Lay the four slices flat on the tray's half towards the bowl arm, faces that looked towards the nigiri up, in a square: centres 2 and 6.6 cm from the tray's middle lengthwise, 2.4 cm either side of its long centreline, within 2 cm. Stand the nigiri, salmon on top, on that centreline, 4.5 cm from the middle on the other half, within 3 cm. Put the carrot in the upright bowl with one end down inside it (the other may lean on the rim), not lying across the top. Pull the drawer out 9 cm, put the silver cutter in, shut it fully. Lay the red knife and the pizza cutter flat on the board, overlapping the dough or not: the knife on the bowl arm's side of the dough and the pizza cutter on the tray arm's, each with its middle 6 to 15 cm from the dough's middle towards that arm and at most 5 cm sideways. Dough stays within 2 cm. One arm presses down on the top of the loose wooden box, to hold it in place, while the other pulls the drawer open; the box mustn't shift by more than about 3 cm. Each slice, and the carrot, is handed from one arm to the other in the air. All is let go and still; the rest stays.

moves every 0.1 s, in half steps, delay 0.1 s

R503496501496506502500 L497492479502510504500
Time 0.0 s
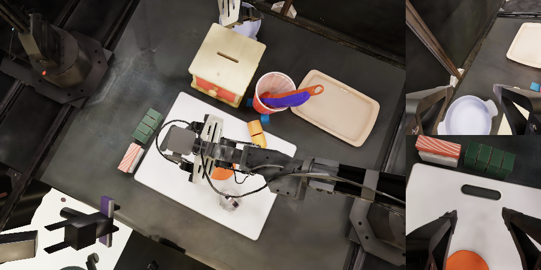C580 R486659271439575525526490596058 L534633350578561515498478598058

R506494499495510504500 L491482460504518505500
R511488499491518509500 L489468436505528506500
R513476498489522514500 L487452419504534505500
R507472496493516512500 L493458436501526502500
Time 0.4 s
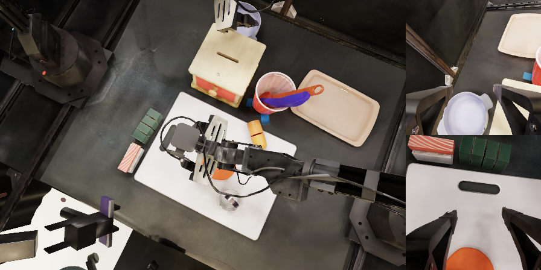C580 R488660272440576527536495593058 L531633344575565509512474596058

R506468495495514512500 L491456436501526502500
R508466494493518512500 L486454431505534502500
R504470494495512512500 L492456444504526500500
R505472491495512512500 L489460441503528501500
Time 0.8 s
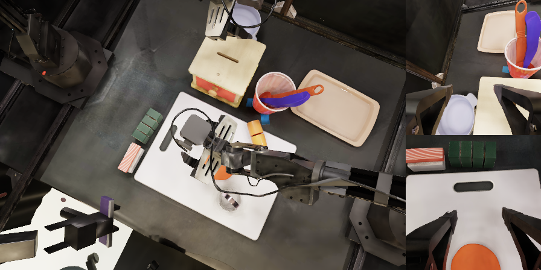C580 R490657273440574530548503588058 L528630334572569497530472591058

R506472490491518513500 L484462435506534504500
R510466488489524514500 L476462425507542505500
R513464491489526514500 L473464422507544505500
R518464491488528517500 L468470426505544506500
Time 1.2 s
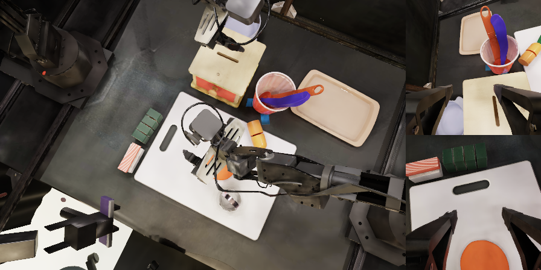C580 R492654273440572534560514579058 L524627324566574486551471581058

R519464493486530518500 L468474431506544508500
R521464492486532518500 L464480435506542508500
R520464490486532516500 L460484437508544507500
R520466490486532516500 L458488442508544507500
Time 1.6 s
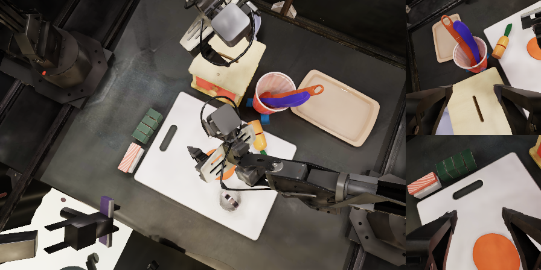C580 R497650273440570540574528561058 L518627314554580474572472563058

R521466492484534517500 L457492443508544507500
R522468491484534517500 L455498449506544508500
R523468493484534517500 L454504451506544508500
R523468493484534517500 L450508458506544508500
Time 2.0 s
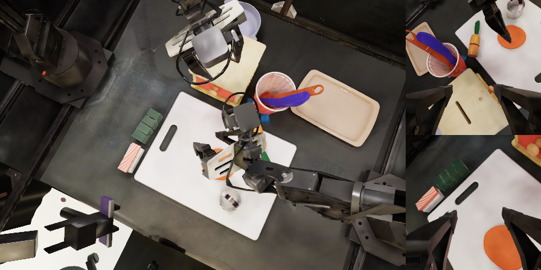C580 R501645273443568546582542539058 L509629306540585466588474540058

R523470493484536517500 L448516458507544510500
R523470493484536517500 L442526464507544510500
R523472493484536517500 L437538466508544512500
R523470493484534517500 L435544472509544513500
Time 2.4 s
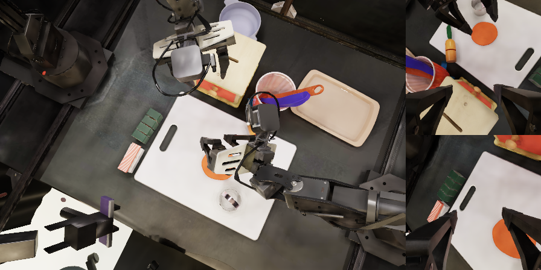C580 R505641274447568551583554513058 L500633301526589462597478513058

R522472491482534518500 L434548474509544513500
R523472493482534518500 L430554481508544516500
R522472491483534515500 L430556485508542516500
R514480493489522510500 L450540489505528511500
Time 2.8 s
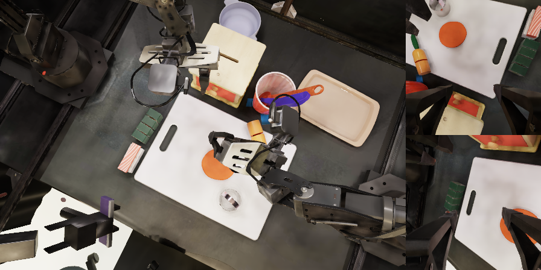C580 R510637274452569555577563488058 L490641299509592462598485486058

R510478493490522512500 L451540491504528509500
R510474493489526514500 L444548494507532510500
R506472495490520512500 L450542493507528510500
R506472495490520512500 L446546495505528511500
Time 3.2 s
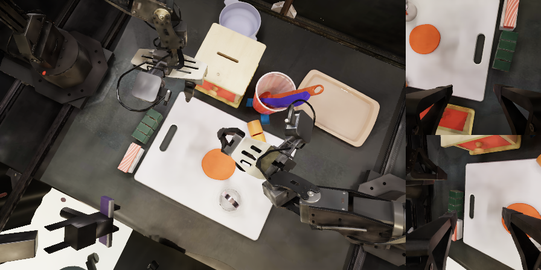C580 R514636274457571557569566470058 L481648299498594466595491469058

R508470494487524515500 L441552498505532511500
R508472494491522513500 L446548500505530511500
R506472495490522512500 L457546494504522509500
R505474493490522512500 L466546490503516505500
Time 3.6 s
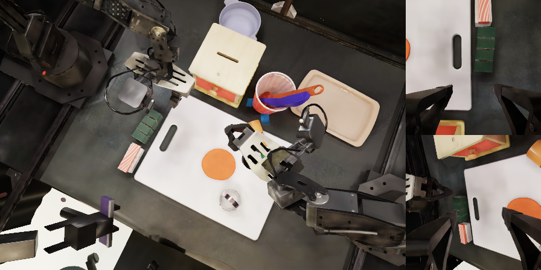C580 R517633274461572557559567456058 L473656299488595470589497454058

R506476495490520512500 L471542490502514504500
R502478495494512510500 L477532489502510504500
R505478497490520512500 L485518492502506504500
R507476501489526514500 L488508495
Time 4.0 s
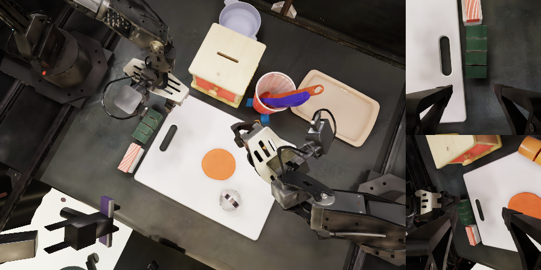C580 R520631274464574557549567444058 L470662298485595473586499448058

R505478502492522511500 L491504495
R500488504495514507500 L491502495
R495494509496508506500 L493502495
R493500512496508506500 L493502495
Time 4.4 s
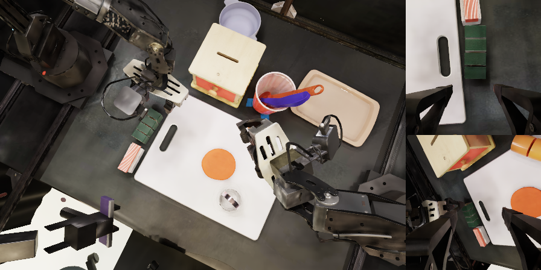C580 R521630274467575557538566435058 L469663298485595473585499448058

R493502517498508505500 L494502496
R492506515498508505500 L496502497
R494502510 L496500497
R494498505
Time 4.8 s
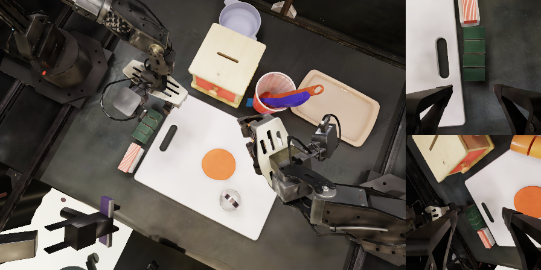C580 R521631276467575557533566432058 L469663298484595473585500447058

R495498503
R495498503
R495498503
R495498503
R495496503
R496496502
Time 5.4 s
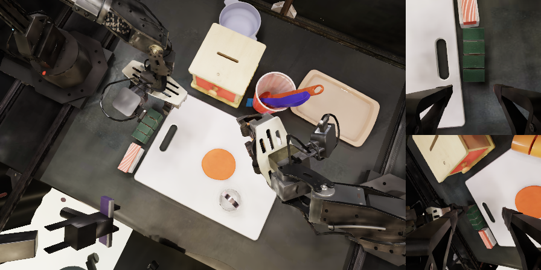C580 R521631276467575557532566432058 L468663297483595473585500447058

hold
hold
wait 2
L496520495
L493538490
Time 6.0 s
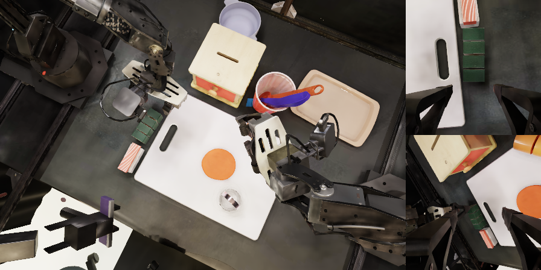C580 R521630276467575557532566432058 L468664297483595473585500447058

L491550487
L490554485500502500500
L495534489
L498516496
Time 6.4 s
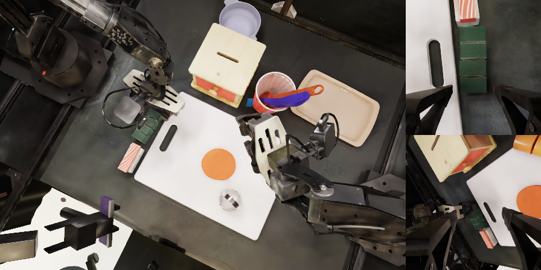C580 R521630276467575557532566432058 L467671295483595473584500446058

L500504500
hold
L501502502500500500460
L501502502500500500460
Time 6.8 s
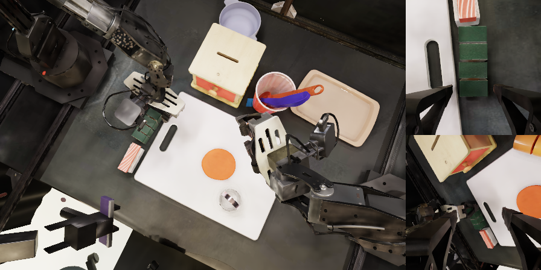C580 R521630276467575557532566432058 L466672295483595473584500446051

L503500501499500498460
L501500502499500498465
L500500500500498500465
L501500502500498500465
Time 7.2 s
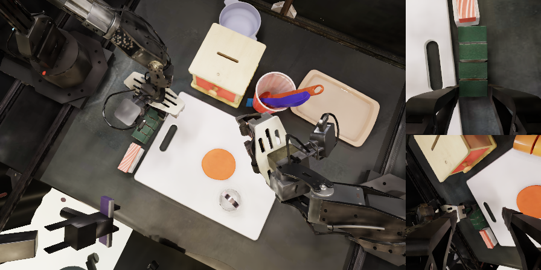C580 R521630276467575557532566432058 L466673295483595473584500446035

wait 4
L504472507
L508446512
L530420507490490498490
L554408500481480498490
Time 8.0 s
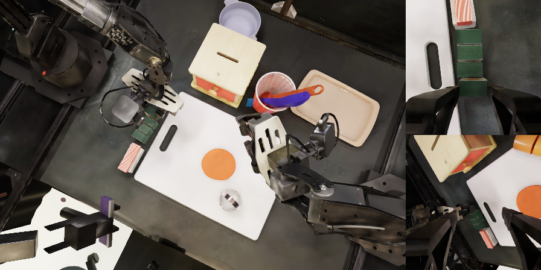C580 R521630276467575558532566432058 L466668296481594473584501446035

L565424492475470499490
L570442484470466499490
L570454479468464498490
L569462477469462500490
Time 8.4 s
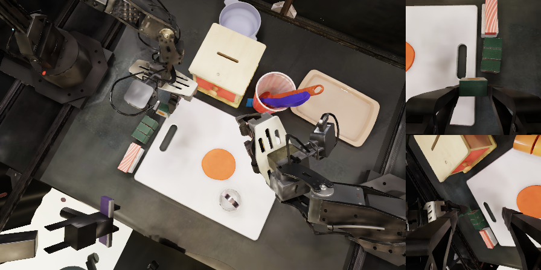C580 R521630276467575558532566432058 L475657294487589457592494461035

L569464477469464500490
L572464478469464500490
L572462478468464498490
L573462480468462498490
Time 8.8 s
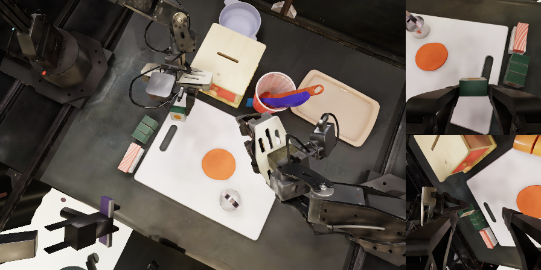C580 R521630276467575558532566432058 L486652290497579439598490483035

L573462480469462500490
L573460480469464500490
L573460480469464500490
L573460480469462500490
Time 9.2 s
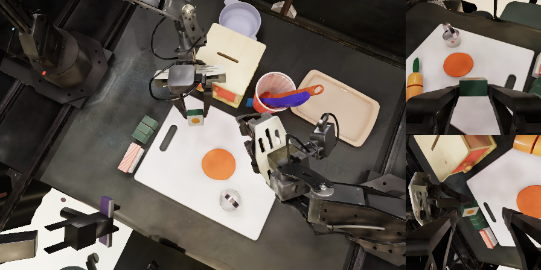C580 R521630276467575558532566432058 L496648286511567427599490506035

L573460480469462500490
L567460483470466499490
L550468489477476498490
L545470491481480498490
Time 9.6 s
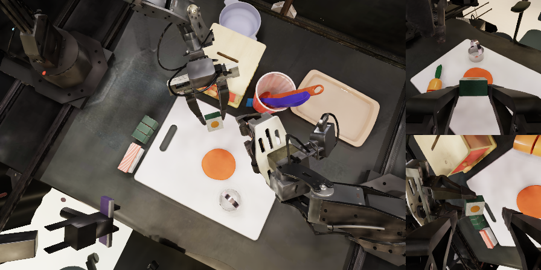C580 R521630276467575558532566432058 L506643283526554420596494527035

L540472491483482497490
L539474492485484496490
L533476495487486497490
L528476493489488496490
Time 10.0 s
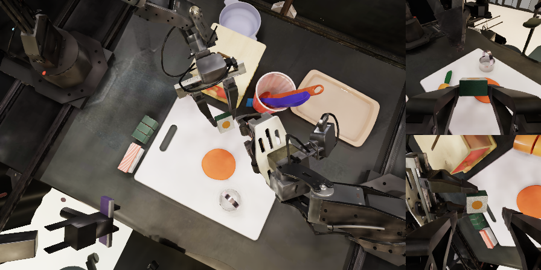C580 R521630276467575558532566432058 L512641282535547419592498538035

L521480492494494496490
L518482491494496496490
L520480490492494497490
L522478491491492495490
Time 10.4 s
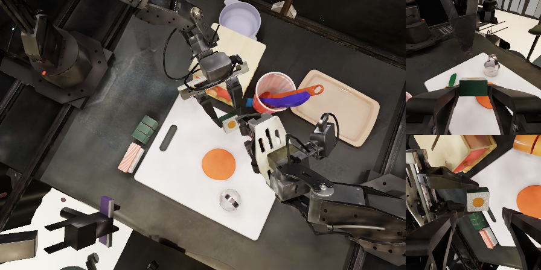C580 R521630276467575558532566432058 L514640281539544419590500543035

L521480492493494495490
L513482491496498495490
L509486496
L506486495
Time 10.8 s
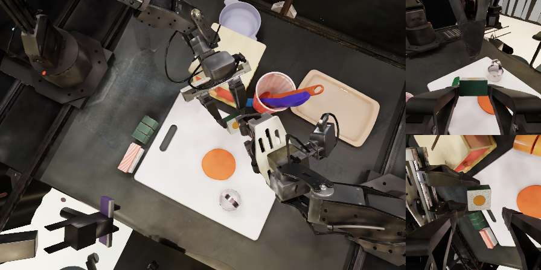C580 R521630276467575558532566432058 L516639281542541419589501546035

L508484494
L508484494
L505488496
L503492496
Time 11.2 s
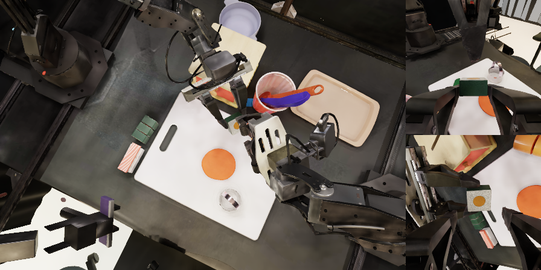C580 R521630276467575558532566432058 L517638280542541419589500546035

L502496499
hold
hold
hold
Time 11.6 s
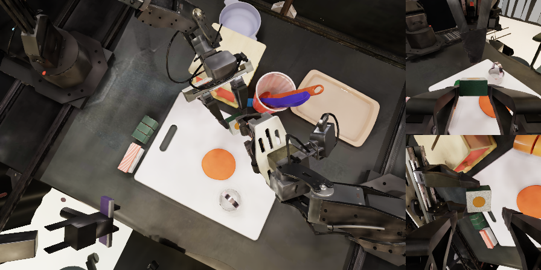C580 R521630276467575558532566432058 L517637280542540419589500546035

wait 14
R496512511
R491524518502498499500
R488532526
R490534529
R496526520
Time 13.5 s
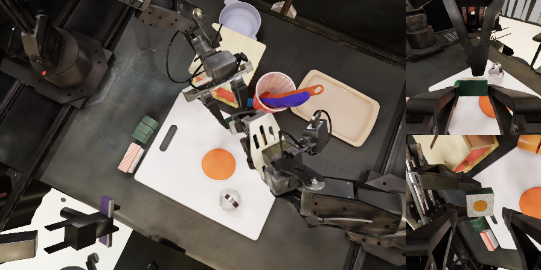C580 R518633279466575558532567433058 L517637280542540419589500546035

R501514511
R502506504
R504506503
R504504503501498497460
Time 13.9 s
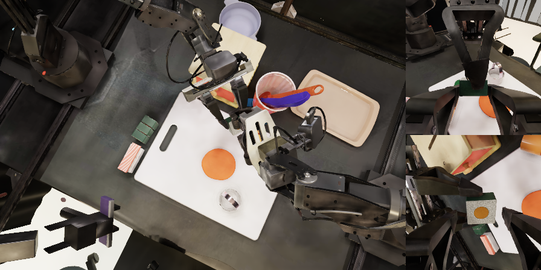C580 R518635281466574558532567433058 L517637280542540419589500546035

R504504503502500499460
R503504501501500497460
R501500502502498499466
R503502501500500500466
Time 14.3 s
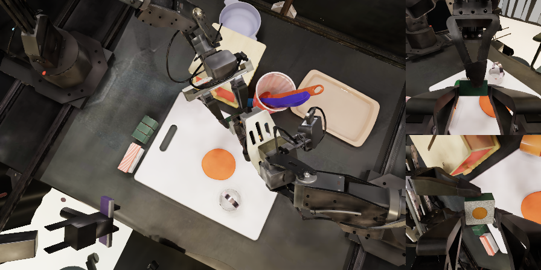C580 R518636281467575558533567433036 L517637280542540419589500546035

R500500500500500500466
L499498498500500500523
L499498498500500500523
L499498498500500500519
hold
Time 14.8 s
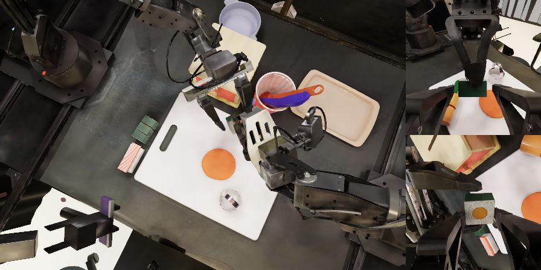C580 R518636281467574558533567433036 L517637280542540419589500546055

hold
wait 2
L487488524
L475478548
R505508497492502502490 L474502560509510500500
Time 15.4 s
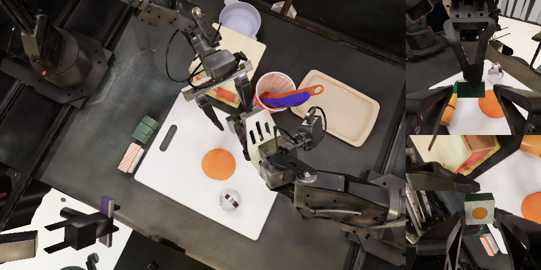C580 R518636281467574558533567433036 L516636281542540418589499545056

R513516494483506502490 L478534560518520500500
R541518493477512503490 L477548540523526502500
R565516492472518502490 L478550524525528501500
R564508493477518503490 L483542515522524500500
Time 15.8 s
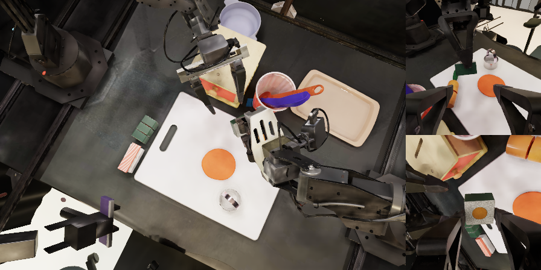C580 R522639280469580551530559425036 L512639290533548419594494534056

R569504495481518503490 L478536513521522501500
R576502492482518500490 L472530511518522500500
R583502493480520501490 L467526510521522501500
R558500496487514500490 L477520507513516500500
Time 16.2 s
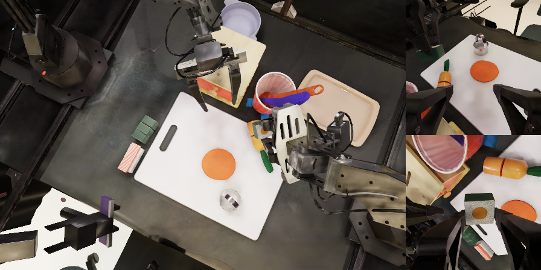C580 R535641279474586544521550416036 L508644291522558421597490520056

R558502496487514500490 L471512505513516500500
R568502493487516500490 L462506503515518499500
R584502494484520499490 L454502502520522499500
R558502496488514499490 L465504502513516500500
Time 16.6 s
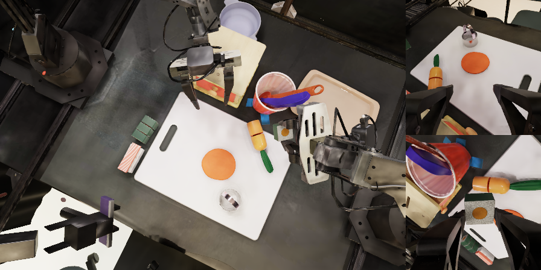C580 R546641278478589539513542410036 L503645293515565425599488509056

R559504498488514499490 L458506501514518502500
R568506498486516498490 L450506502516520501500
R583506502484522499490 L441504502521522501500
R558506500487516500490 L456504501514514502500
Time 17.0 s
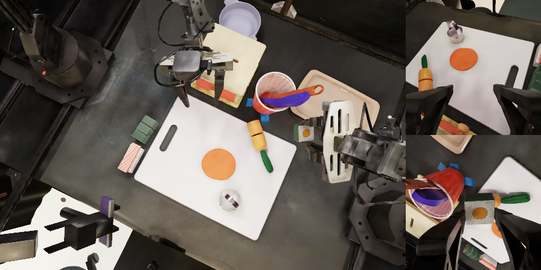C580 R558641277482592534506536407036 L497645293507572431599487497056

R557510508486518498490 L454510502514516502500
R563516516483522497490 L448518503517520503500
R571516521481524498490 L443518501520522504500
R565522533481526498490 L440524500521524503500
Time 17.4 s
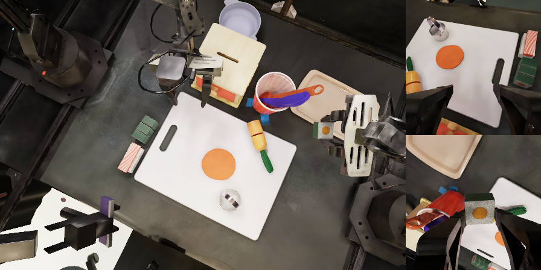C580 R569642279486595528496527404036 L490646293501578438598487485056

R561526542479528499490 L436528502523526502500
R548526539481526498490 L445528505521522503500
R536526551483526497490 L446530504521522503500
R524528562484526499490 L447536506521522503500
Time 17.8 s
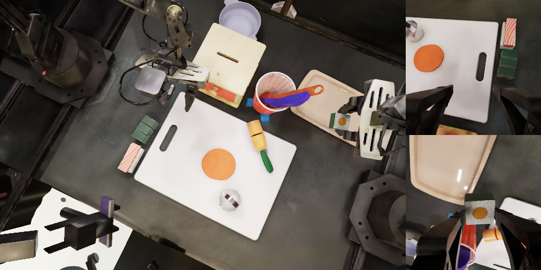C580 R580647286491598519481517403036 L481649293493585449594489469056

R522528567484526499490 L449536505521522501500
R515528571487526500490 L451538504521522501500
R507528574487524500490 L451540504521522503500
R503530579487524500490 L449542505521522503500
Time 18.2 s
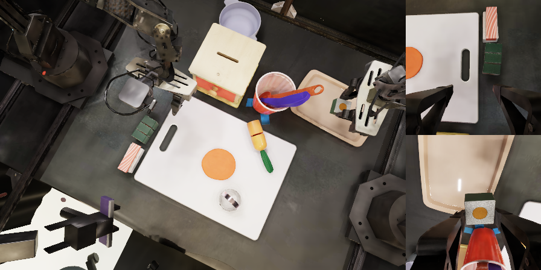C580 R584652297495599510468508406036 L474653293487591461589493455056

R500518555491518500490 L462532505515514504500
R495520554493518499490 L470534503512510501500
R489524563491520500490 L472540502510508502500
R490530570491520500490 L470546499510508502500
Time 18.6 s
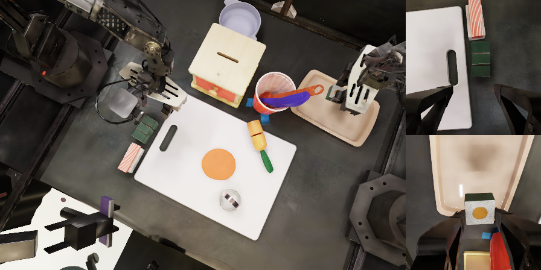C580 R584657307497600504458503409036 L469658293485594469585497447056

R494520552494516501490 L476538501507506505500
R494524529498510501490 L482528504505502506500
R495530518501508502490 L487518506504500505500
R495532513501506502490 L487516506503500505500
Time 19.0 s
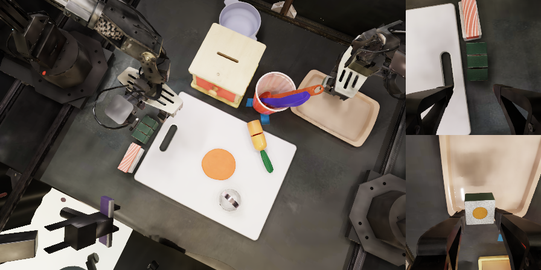C580 R584662314498600500453499412036 L467661292485595472583497444056

R496526511501506502490 L487516506503500505500
R498522505499506503490 L490514507503500505500
R501520502 L494510505
R502518499 L495508503
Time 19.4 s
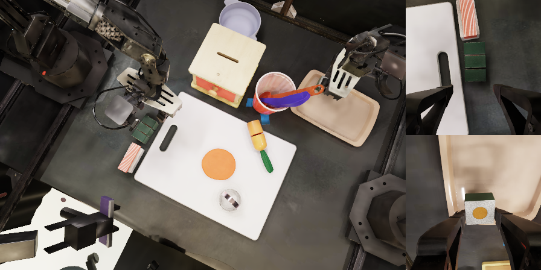C580 R583667316497600501452499412036 L466662292483595473583499444056

R499516498 L496504502
R501518497
R501518497
R499514498
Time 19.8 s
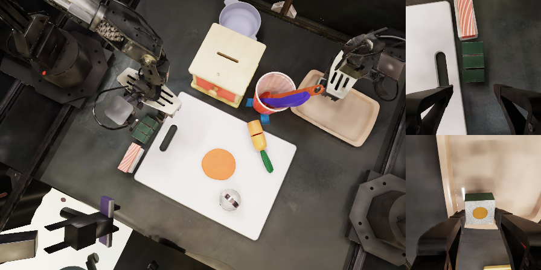C580 R583670316497600501452499413036 L465663293482595473583500444056

R499508498
hold
hold
hold
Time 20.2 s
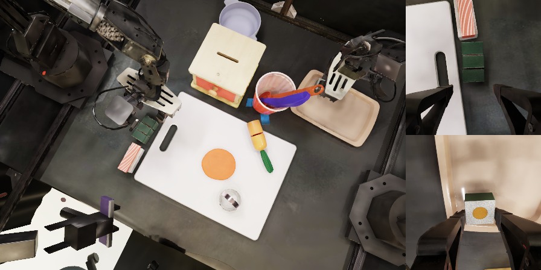C580 R583671316497600501451499413036 L465663293482595473583500444056

R501500497500502500514 L497520495
R501500497500502500509 L493538490500502500500
R499500498500502500507 L490550485
R501498502 L487554482500506500500
R500484500 L491534487500506500500
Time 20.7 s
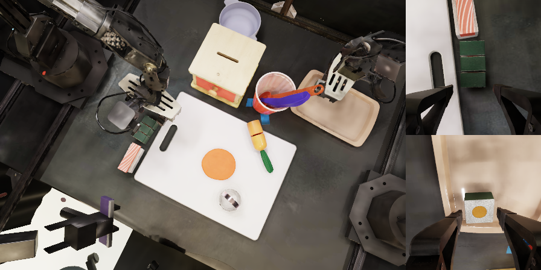C580 R583672316497600500450499413044 L464670291482595474583500444056

R500470500 L495516494
R502444499502498499514 L498504496498502501460
R500422500504498500514 L499500498499502498460
R507424479512490501508 L499500498499502498460
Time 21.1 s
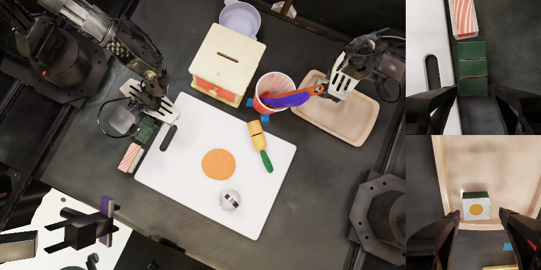C580 R584667314498600499450498413054 L464673290482595474583500444039

R515434457518482500500 L499498498499502498465
R510460462513484500500 L499498498500502500465
R503464456513482500500 L497498499500502500465
R500462445515478499500
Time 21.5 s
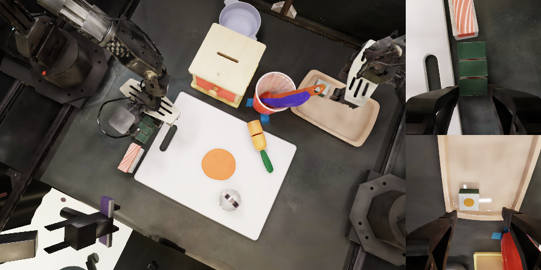C580 R586657309497600506455504411058 L464673290482595474582500443036

R491452436520474499500 L502476504
R484452435521472498500 L504450509
R477456440520474499500 L524430508493492499490
R473458444517476498500 L543420506486484498490
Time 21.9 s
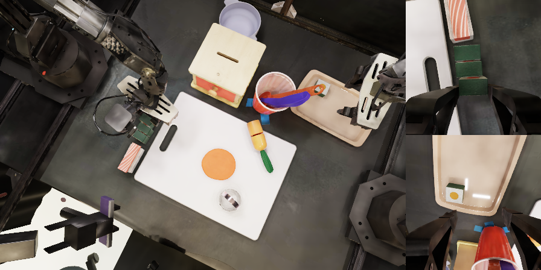C580 R585649298495598517468515407058 L463669291480595474581501441035

R477470458513480498500 L545434505487482500490
R470470457513480498500 L550450498482476500490
R464466453514480497500 L557460490478472500490
R469474464510482497500 L547472492482476500490
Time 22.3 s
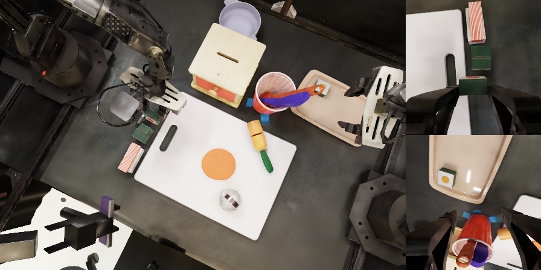C580 R580642290493596526478524405058 L469659291483592464587497450035

R464474464512482497500 L547476492482476500490
R459468462514482497500 L555474489478472500490
R462476468510482497500 L546480493482478500490
R456478470512480497500 L551478495480474501490
